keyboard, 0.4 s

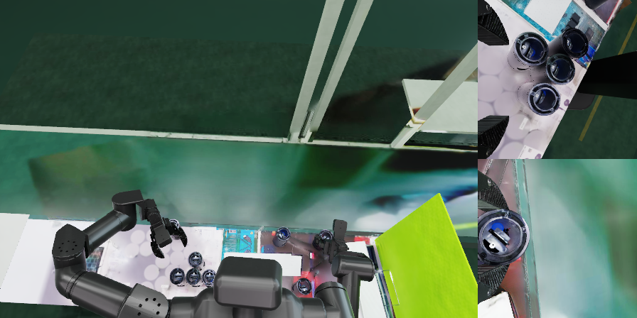R 409 1367 331, 7 87 49, 99 1 -15, 61. L -257 1277 257, 24 87 -43, -87 0 -49, 86. Camera 1489, 1 88 48, 100 -1 0

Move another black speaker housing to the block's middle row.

R> a15 r40 s12 q5 x10 L> x1
